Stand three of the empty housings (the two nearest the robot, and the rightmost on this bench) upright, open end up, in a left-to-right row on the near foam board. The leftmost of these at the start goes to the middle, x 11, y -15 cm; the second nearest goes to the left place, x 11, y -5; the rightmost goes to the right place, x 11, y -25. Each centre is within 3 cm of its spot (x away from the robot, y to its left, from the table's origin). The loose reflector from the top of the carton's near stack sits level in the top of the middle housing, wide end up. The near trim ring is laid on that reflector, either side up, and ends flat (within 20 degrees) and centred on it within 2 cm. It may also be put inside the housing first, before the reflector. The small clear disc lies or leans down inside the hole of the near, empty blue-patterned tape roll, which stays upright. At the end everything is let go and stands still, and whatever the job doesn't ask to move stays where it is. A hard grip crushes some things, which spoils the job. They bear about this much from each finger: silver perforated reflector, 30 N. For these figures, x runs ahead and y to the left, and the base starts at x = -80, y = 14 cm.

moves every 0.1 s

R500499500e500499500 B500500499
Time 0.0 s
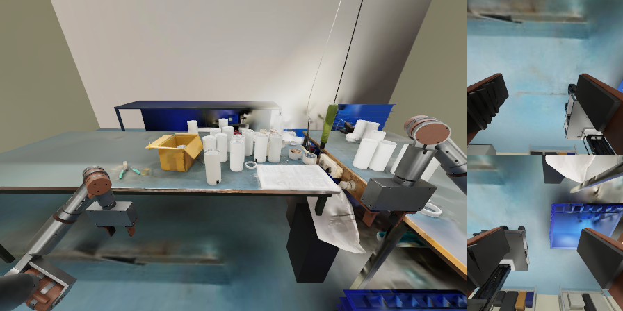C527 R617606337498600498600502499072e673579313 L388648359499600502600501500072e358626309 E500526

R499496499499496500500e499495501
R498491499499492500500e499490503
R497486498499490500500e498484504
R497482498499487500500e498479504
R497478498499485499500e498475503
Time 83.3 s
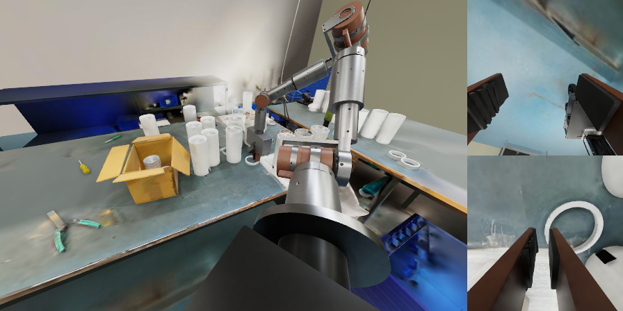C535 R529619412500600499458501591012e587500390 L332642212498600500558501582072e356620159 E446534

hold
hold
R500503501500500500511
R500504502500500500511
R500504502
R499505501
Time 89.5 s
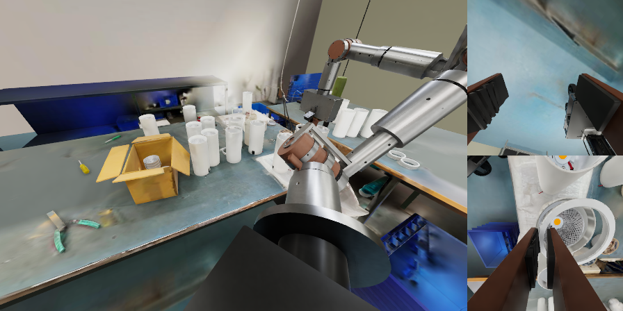C535 R584576409498600504458495591007e628510342 L332642212498600500558501582072e356620159 E446534

R499505501505500503500
R499504501504500502500
R499503501503500502500
R499503501
R500503500
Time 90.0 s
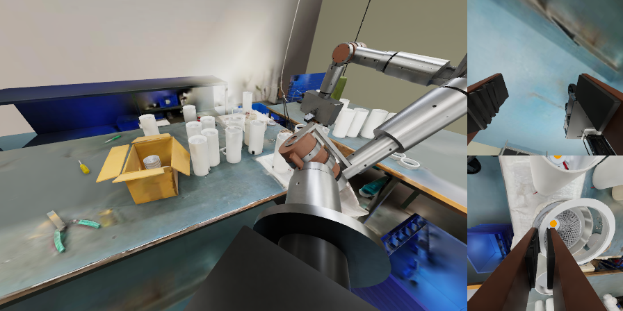C535 R583577409495599510458489590007e631513339 L332642212498600500558501582072e356620159 E446534

R500503500
R500503500
R500502500
R500502500
R500503500
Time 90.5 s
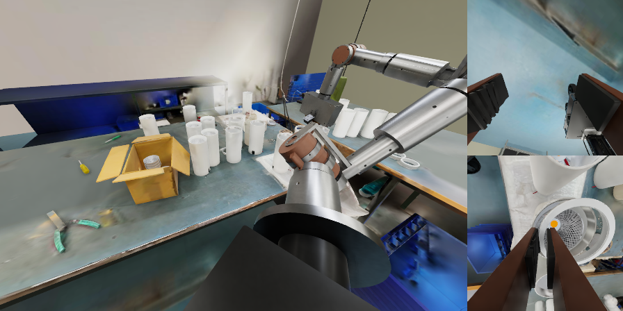C535 R583579409495599510458489590007e631514339 L332642212498600500558501582072e356620159 E446534

R500503500
hold
R500500499499500499500
R501500498496500498500
R501501497495500498500
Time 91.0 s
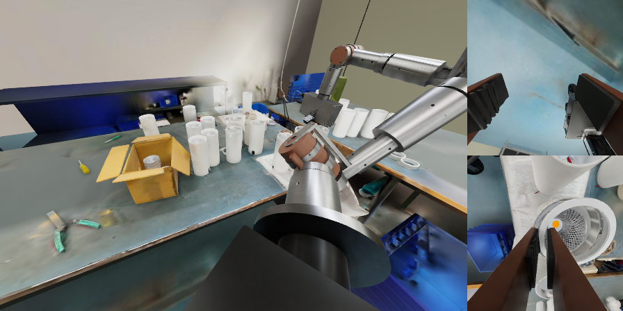C535 R583579409497600507458492591007e630513341 L332642212498600500558501582072e356620159 E446534

R501501497495500497500
R502500497494500497500
R501500498495500498500
hold
hold
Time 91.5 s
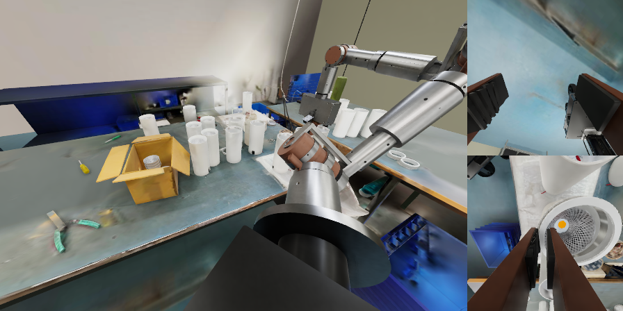C535 R584579408500600500458500591007e628510345 L332642212498600500558501582072e356620159 E446534

hold
hold
R500500500500500500517
R500501500500500500517
R500500500500500500505
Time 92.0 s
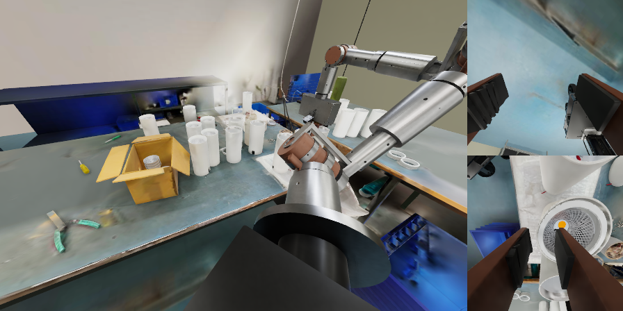C535 R584579408500600500458500591024e628510345 L332642212498600500558501582072e356620159 E446534

hold
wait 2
R500491500
R500482500
R500476500
R500471500
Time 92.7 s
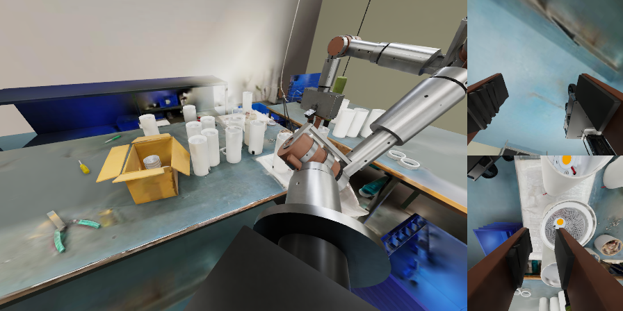C535 R584571407500600499458501591024e626507344 L332642212498600500558501582072e356620159 E446534

R500475501
R500482501
R500491500
R500498500
hold
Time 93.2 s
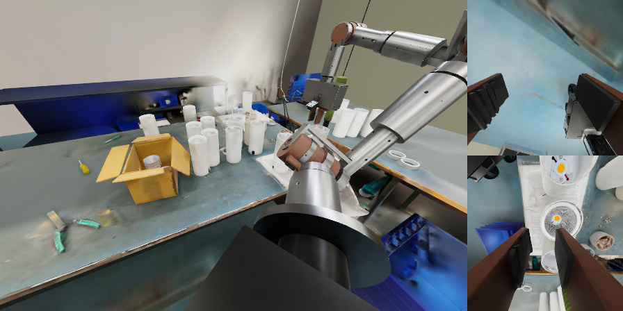C535 R584565408500600500458500591024e624504343 L332642212498600500558501582072e356620159 E446534

hold
hold
hold
hold
hold
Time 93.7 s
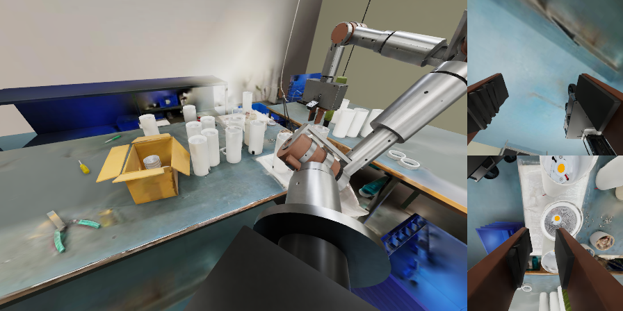C535 R584565408500600500458500591024e624504343 L332642212498600500558501582072e356620159 E446534

hold
hold
hold
hold
hold
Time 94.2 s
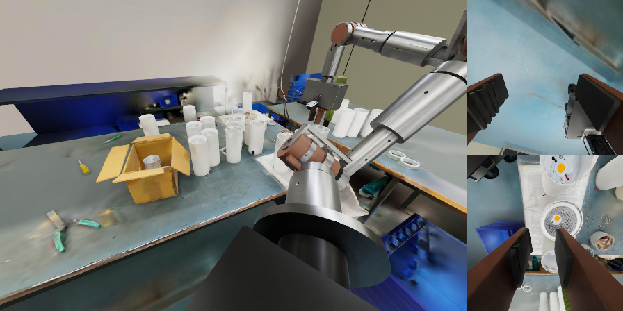C535 R584565408500600500458500591024e624504343 L332642212498600500558501582072e356620159 E446534

done
